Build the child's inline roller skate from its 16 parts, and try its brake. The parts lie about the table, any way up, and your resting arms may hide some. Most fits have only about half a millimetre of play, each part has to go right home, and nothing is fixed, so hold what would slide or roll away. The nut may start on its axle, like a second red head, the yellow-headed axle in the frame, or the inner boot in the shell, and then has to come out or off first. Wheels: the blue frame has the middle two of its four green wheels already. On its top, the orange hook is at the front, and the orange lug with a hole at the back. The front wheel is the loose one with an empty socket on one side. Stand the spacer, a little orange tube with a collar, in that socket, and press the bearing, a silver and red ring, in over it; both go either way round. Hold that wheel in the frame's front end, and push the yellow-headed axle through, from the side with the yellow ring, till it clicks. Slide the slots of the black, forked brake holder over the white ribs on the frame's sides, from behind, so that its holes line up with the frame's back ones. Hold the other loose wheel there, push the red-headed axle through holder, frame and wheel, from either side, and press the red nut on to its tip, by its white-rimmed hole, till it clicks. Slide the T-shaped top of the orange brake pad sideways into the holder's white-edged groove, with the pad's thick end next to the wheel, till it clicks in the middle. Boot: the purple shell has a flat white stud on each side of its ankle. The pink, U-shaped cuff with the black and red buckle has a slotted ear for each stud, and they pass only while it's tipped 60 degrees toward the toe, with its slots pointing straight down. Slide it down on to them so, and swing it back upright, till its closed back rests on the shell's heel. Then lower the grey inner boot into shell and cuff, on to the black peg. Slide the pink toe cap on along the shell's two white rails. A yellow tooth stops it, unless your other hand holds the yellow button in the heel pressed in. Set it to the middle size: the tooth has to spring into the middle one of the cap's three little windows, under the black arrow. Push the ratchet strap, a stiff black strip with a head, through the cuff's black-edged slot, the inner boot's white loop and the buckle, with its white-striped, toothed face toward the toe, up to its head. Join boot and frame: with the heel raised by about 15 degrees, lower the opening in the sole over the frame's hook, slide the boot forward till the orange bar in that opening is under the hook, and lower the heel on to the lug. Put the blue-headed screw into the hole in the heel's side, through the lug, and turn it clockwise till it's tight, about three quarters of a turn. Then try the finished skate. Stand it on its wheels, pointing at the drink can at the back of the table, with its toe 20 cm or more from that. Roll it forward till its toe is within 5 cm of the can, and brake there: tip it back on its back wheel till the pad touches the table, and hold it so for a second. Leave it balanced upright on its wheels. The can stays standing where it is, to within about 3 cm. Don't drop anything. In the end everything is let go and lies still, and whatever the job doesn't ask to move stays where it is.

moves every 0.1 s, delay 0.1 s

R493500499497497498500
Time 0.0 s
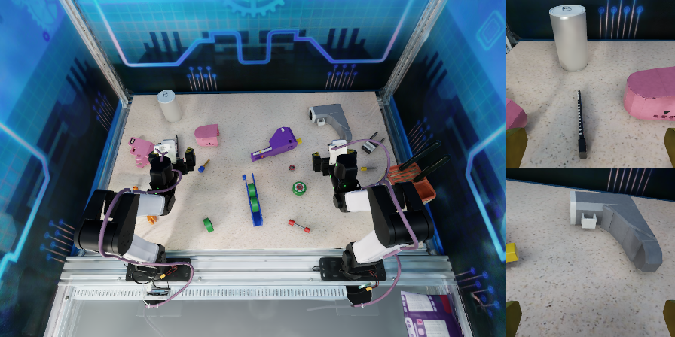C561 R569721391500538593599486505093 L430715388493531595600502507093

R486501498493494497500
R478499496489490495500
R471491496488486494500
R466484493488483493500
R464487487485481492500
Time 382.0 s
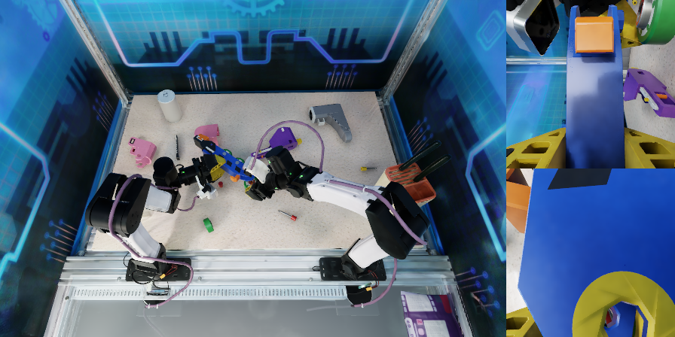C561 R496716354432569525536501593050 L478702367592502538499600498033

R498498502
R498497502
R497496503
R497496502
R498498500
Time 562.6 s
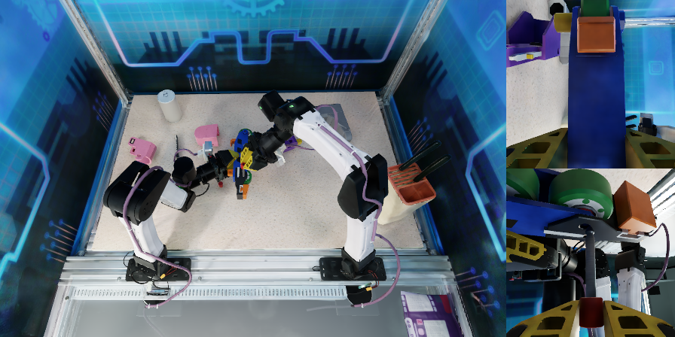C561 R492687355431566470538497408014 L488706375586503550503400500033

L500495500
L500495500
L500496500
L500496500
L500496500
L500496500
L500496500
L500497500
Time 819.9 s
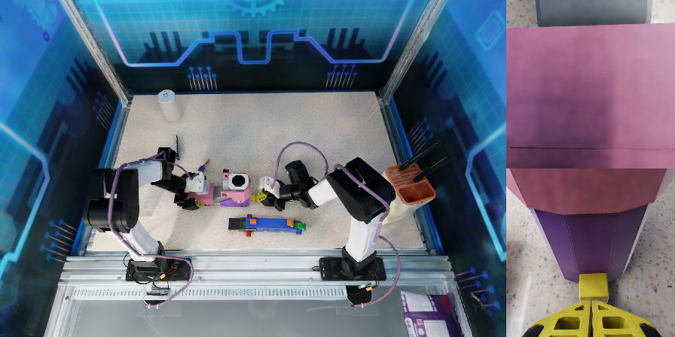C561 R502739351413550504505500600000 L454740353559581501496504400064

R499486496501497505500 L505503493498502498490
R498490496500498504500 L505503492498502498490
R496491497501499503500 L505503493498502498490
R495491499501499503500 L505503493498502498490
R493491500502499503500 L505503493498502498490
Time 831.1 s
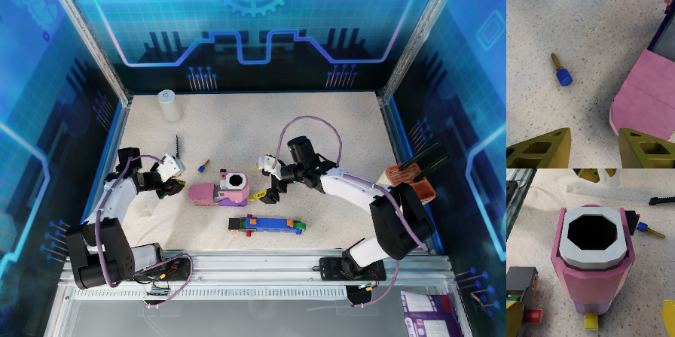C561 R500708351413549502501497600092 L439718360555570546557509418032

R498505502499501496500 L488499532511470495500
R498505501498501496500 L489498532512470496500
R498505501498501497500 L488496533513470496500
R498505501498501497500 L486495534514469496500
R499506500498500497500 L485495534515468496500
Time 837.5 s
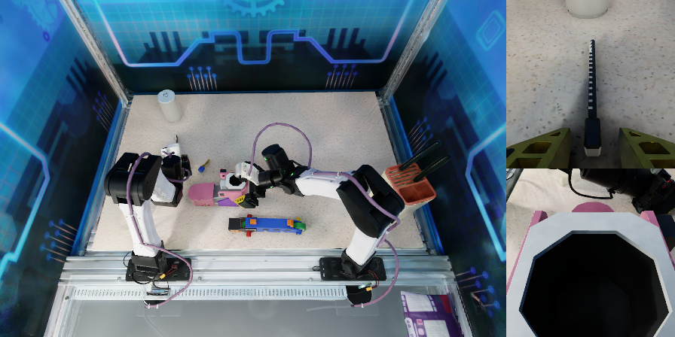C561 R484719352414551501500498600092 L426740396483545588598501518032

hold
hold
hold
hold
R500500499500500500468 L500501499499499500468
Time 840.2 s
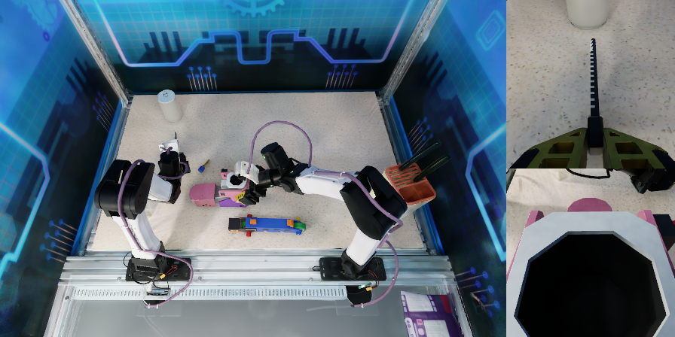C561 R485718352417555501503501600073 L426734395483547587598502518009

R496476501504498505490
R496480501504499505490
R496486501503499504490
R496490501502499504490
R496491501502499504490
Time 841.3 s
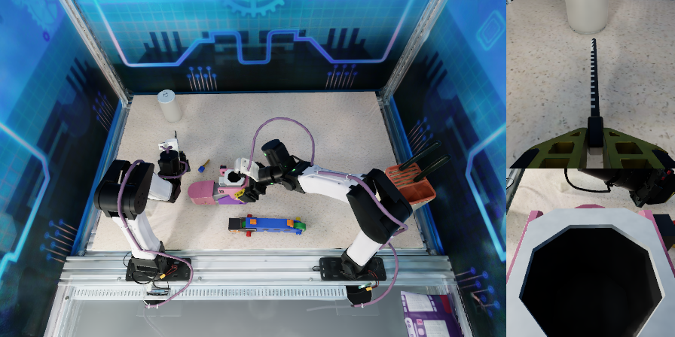C561 R485712352415553502502499600073 L426733396483546587598501518009

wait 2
R501502500
R501503500
R501503500
R501503500
R501502500
R501502500
R501503500
R507500500500504501490 L507495491500504501492
R513498501500509502490 L515490483500508501492
R521496501500513502490 L522484473500512502492
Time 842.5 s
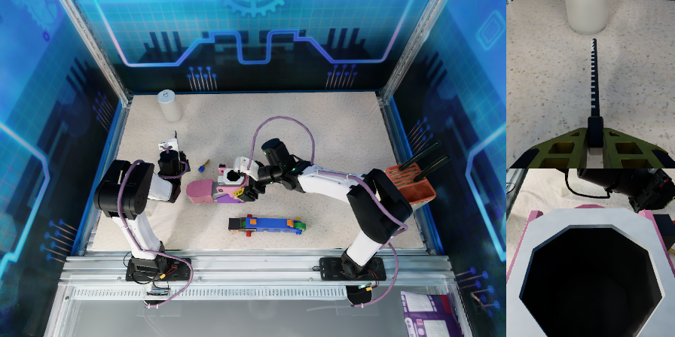C561 R484711352414551502502499600073 L426732396484546588598501518009

R528498502499517502490 L528483465499516503492
R526501505499517501490 L526490467497515503492
R527504508499519500490 L525494466496516504492
R528505511499521500490 L526496463495517505492
R530505511499522500490 L528496460495518505492
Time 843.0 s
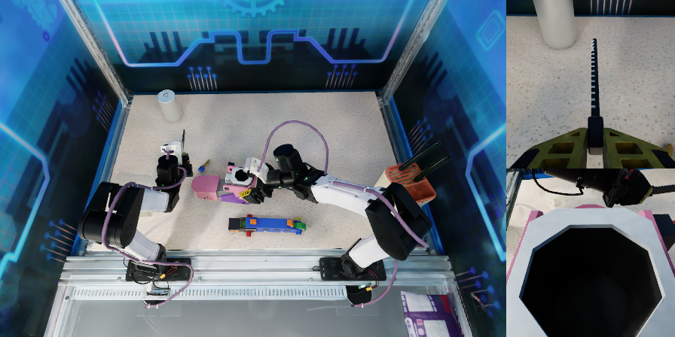C561 R491707350413547513515500599073 L435722387498541591600500503009

R532503512499523501490 L530495460495518505492
R533501513500524501490 L529497459494518505492
R533501513500524501490 L528501458493518506492
R533501513500524501490 L527503457493518507492
R533502514500525501490 L527505457492518507492
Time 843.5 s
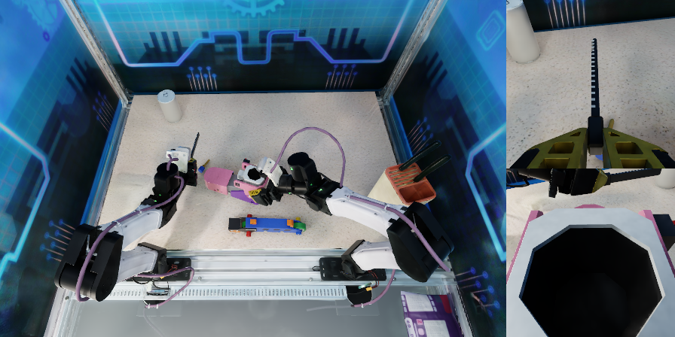C561 R500704350416545530534502594073 L447711375516538591598502482009

R534503514500525501490 L526507457492518508492
R535504514500525501490 L525507457492518508492
R535505514500525500490 L525505459493517508492
R535506514499525500490 L525502461494517507492
R534508514498524499490 L525496463495517507491
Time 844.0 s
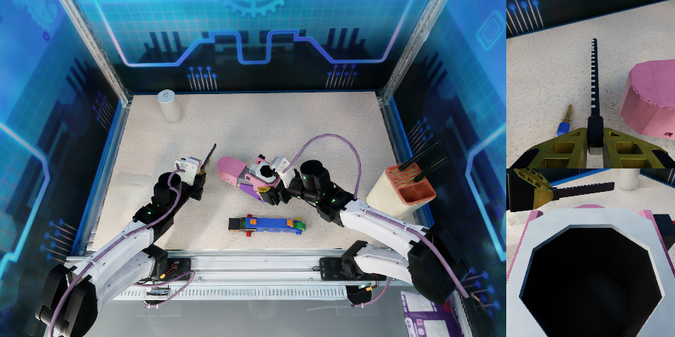C561 R509700351421540546552503585073 L459707361534542584592505460009

R534510512498523499490 L525489465497517506491
R533512512497522498490 L525486465498517505491
R531514511497521498490 L526487464498517505491
R529512513498520498490 L529487462498519505491
R527513512499518497490 L524488467498516506491
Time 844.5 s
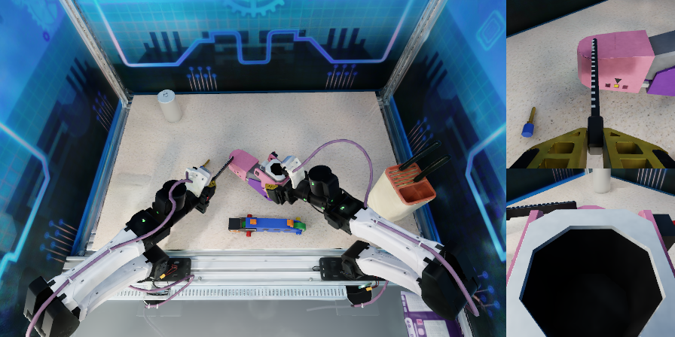C561 R515698352428539557564507576073 L470700348550544574581507441009

R522514511499515497490 L518489472499513505491
R519515511499513496490 L515491477500510505491
R516515510499511496490 L511493481501508504491
R515515509499510496490 L507494487501505504491
R515514509499510497490 L505494492501503503491
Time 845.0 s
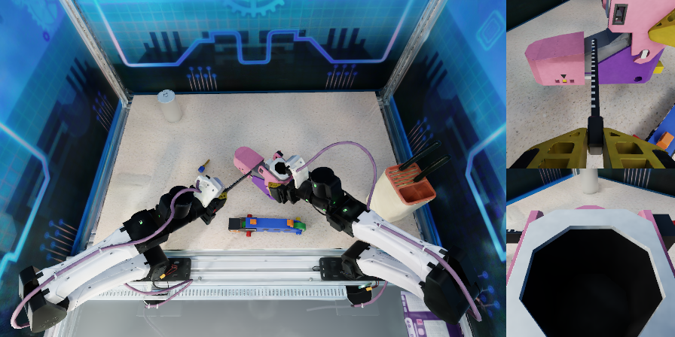C561 R518698353431539561569507572073 L480695337563547562567507427010

R514513509500510497490 L505494496501502503491
R513511509500509497490 L506495497501502503491
R509504508501507498490 L505496498502501502491
R505499507502505499490 L506499501
R502498504502503500490 L506500504
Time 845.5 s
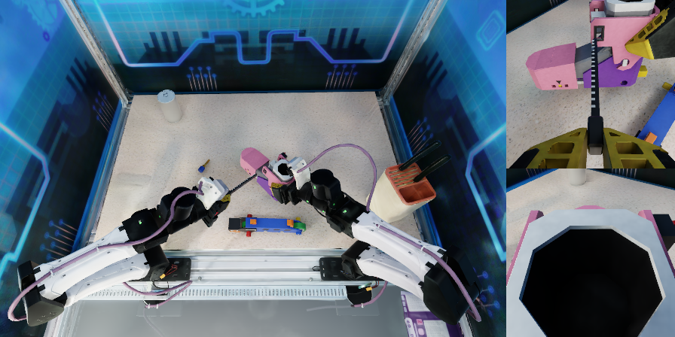C561 R521702354437542565574506567073 L483693334566547559564508423010

R500498503 L507499506501500502491
R499498501 L506496506
R498498500 L504493505
R498499500 L503492504503500498491
L503491503503500498491
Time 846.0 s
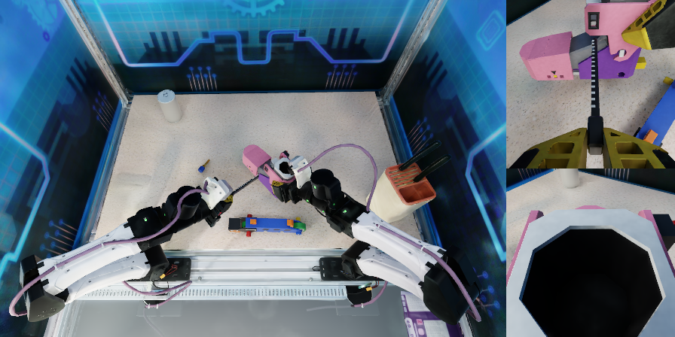C561 R522701355439541567576505565073 L484695335564550558563509423010

L503492503503500498491
R499501499 L503492503503500498491
R499502499 L503492503503500498491
R499502499 L503493502503500499491
R499502499 L502495502
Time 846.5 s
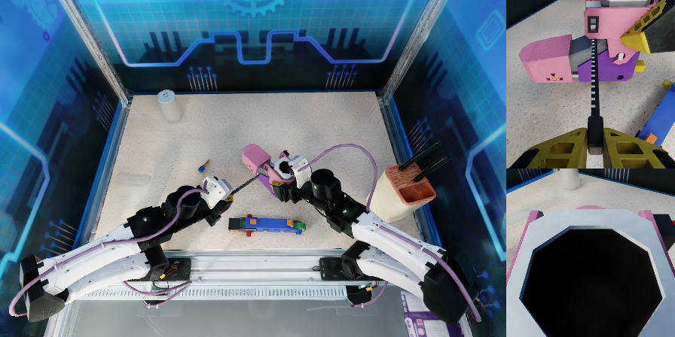C561 R522701356439541568576505565073 L484693335565548559563509423010

L500498502
hold
hold
hold
hold
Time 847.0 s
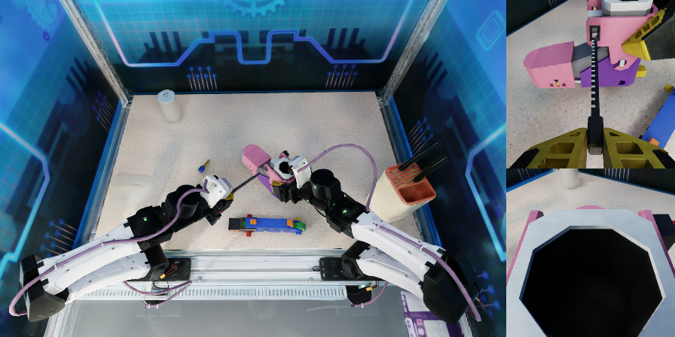C561 R522701356439541568576505565073 L485692336565547560563510423010

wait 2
L502502501
L504503502
L506503503
L507502503499499500491
L507501503
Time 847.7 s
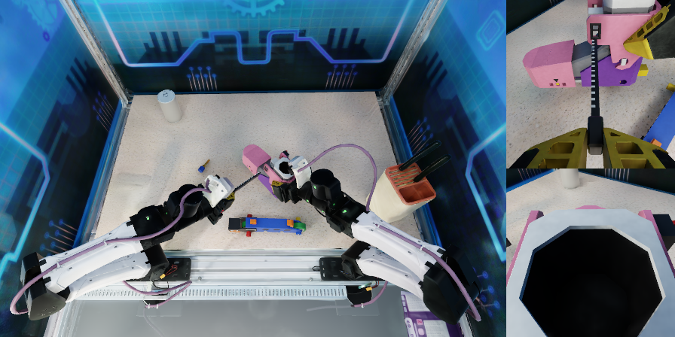C561 R522701356439541568576505565073 L486693336564548560564511424010

L507499503
L506497504
L506497504
L506495504
L507496504
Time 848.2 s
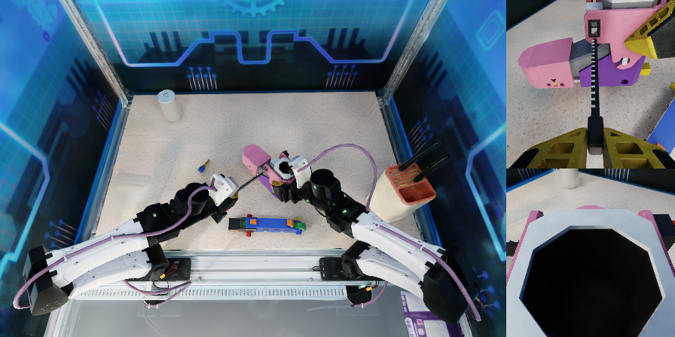C561 R522701356439541568576505565073 L488695338563550560564512424010

L505497503
L503497502
L502497501
L502497500
L501498500
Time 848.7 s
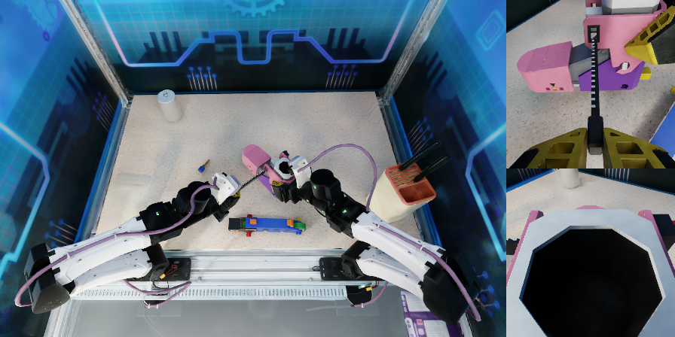C561 R522701356439541568576505565073 L489695339563549560564511424010

L501498500
L501498499
hold
hold
hold
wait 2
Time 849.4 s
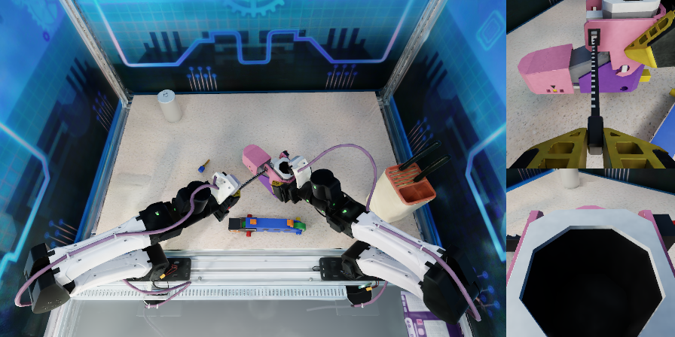C561 R522701356439541568576505565073 L489694339563549560564511424010

L501500501500500499491
L502500502
L503500503500500498491
L504501503
L504501504
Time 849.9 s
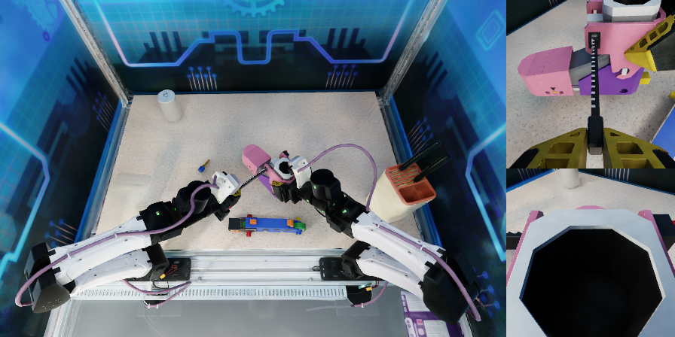C561 R522701356439541568576505565073 L490694339564548561564510424010

L504502504
L505502505
L505501505
L505501505
L504501504
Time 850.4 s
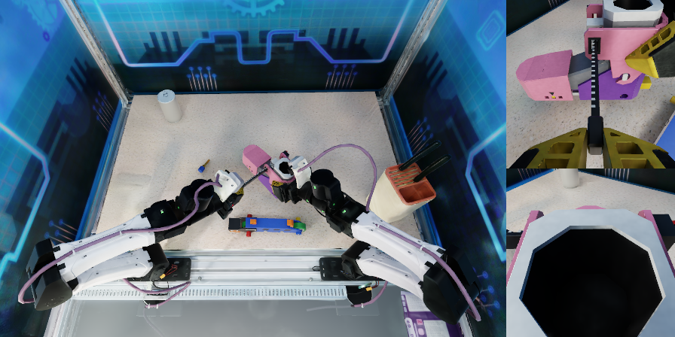C561 R522702356439541568576505565073 L492694341564547561565510424010

L504501504
L504501504
L504501505
L505501505
L503501504
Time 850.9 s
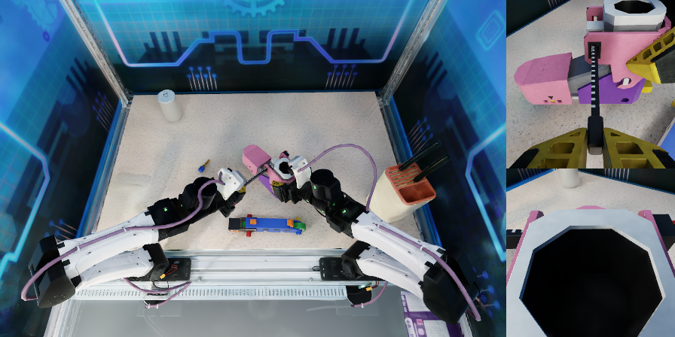C561 R522702356439541568576505565073 L493694342564547561565510424010

L502501502
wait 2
L502501502
L503502504
L505502506
L505502506501501501491
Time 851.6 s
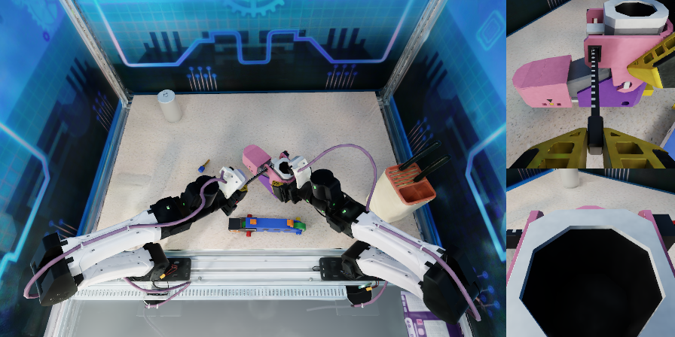C561 R522702356439541568576505565073 L494694343564547561565509424010

L505502505
L505502505
L506502507
L507502507
L507502508
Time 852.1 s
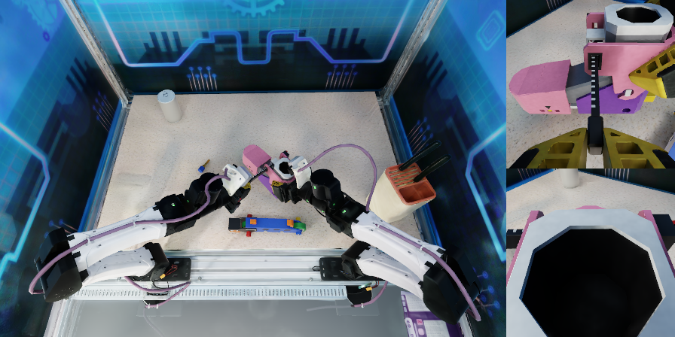C561 R522702356439541568576505565073 L497694345564547561565509424010

L508502508
L507502508
L507502507
L505502506
L505502506
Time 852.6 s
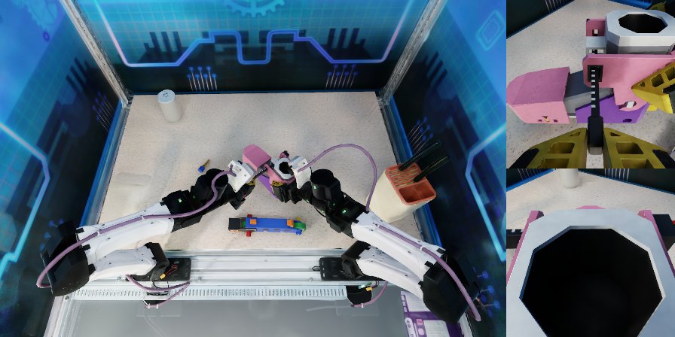C561 R522702356439541568576505565073 L500695348564547560565508425010

L506502506
L505502506502501502491
L503502504502501502491
L501501502
L500502501
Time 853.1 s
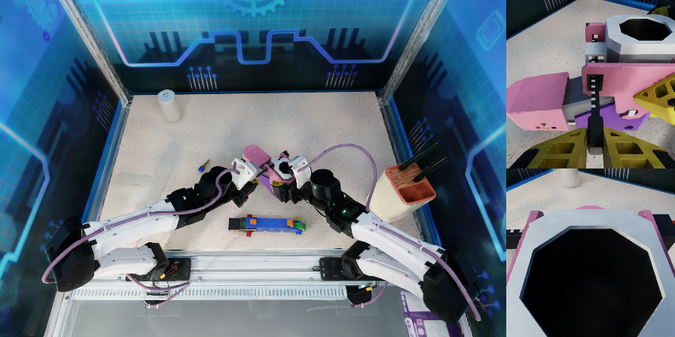C561 R522702356439541568576505565073 L502695350564547561565509424010

L500501501
L500501501
L500501501
hold
hold
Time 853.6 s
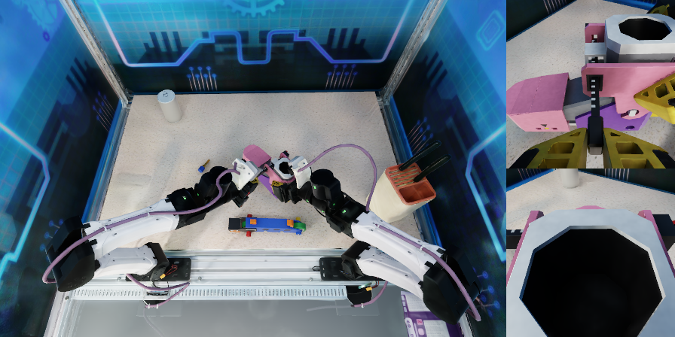C561 R522702356439541568576505565073 L502695350564547561564510424010

hold
L500502502
L501503503499500501491
L502503503
L503503503
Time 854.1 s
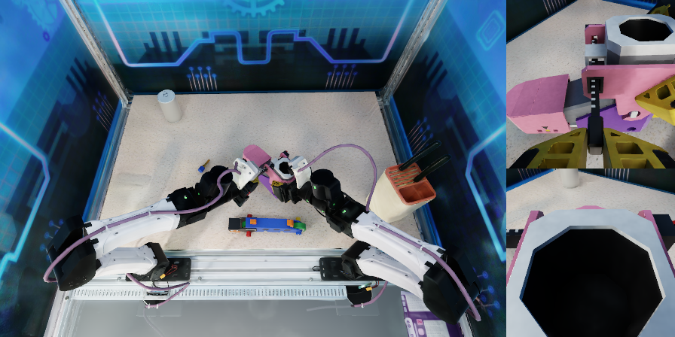C561 R522702356439541568576505565073 L502695350564547561564511424010

L502503503
L503503504
L503503504
L503503504
L502503502
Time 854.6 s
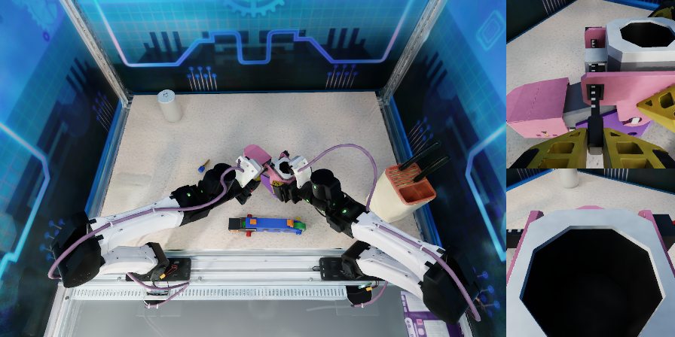C561 R522702356439541568576505565073 L504695352564547561564511424010

L500503501
L499503500
L499503500
L499503500
L499503500
L499503500
L499503500
L499503500
L499503500
L499503500
L499503500
L499503500
L501502502
L503501504500501500491
L504501506501502499491
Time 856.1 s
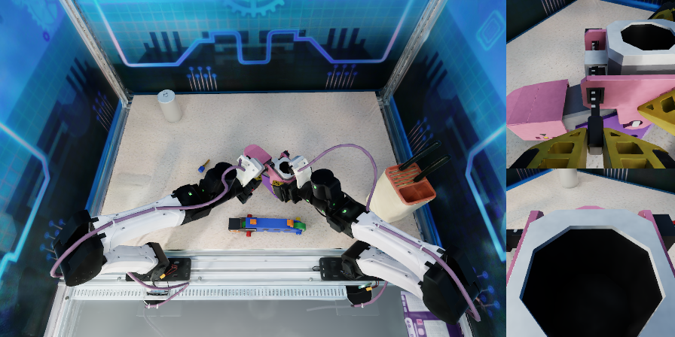C561 R522702356439542568576505565073 L505695352564547560564511424010

R499498500 L505499507501503498491
R498498500 L505498507502504499491
R497498499 L506497508502504499491
R496497498 L505496506502502499491
R495497497500497502490 L503496504
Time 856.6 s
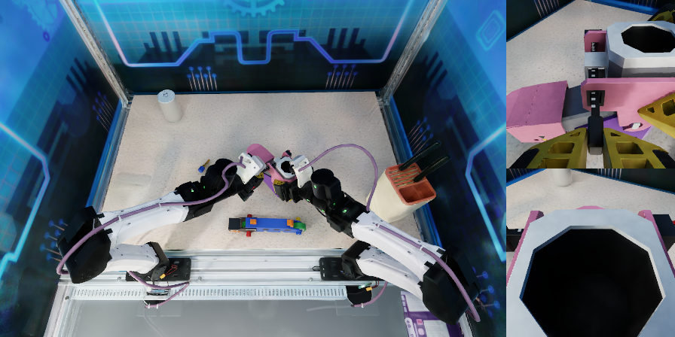C561 R524702357442542570578504562073 L507696354568547557561509421010

R494497496500496502490 L502496503
R494497496500496502490 L501496503
R494497496500496502490 L502496504
R494497496500496502490 L504496506
R494497496500496502490 L505496507
R494497496500496501490 L506496507
R494497496500496501490 L506496507
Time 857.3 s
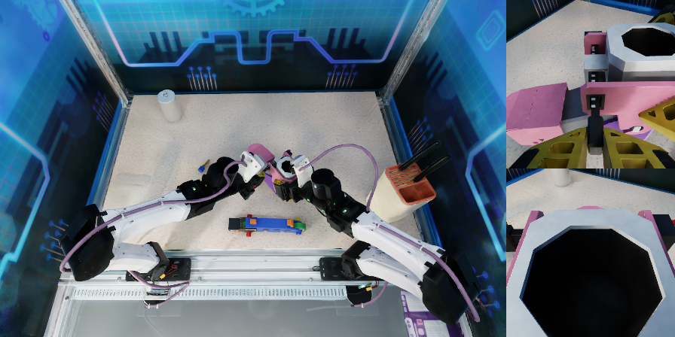C561 R524702357442542570578504562073 L508696355568547557560509421010

R494497496500496501490 L506496507
R494497497500496501490 L506497507
R494497497500496501490 L507496508
R494497497500497501490 L507496508
R494497497501497501490 L507496508
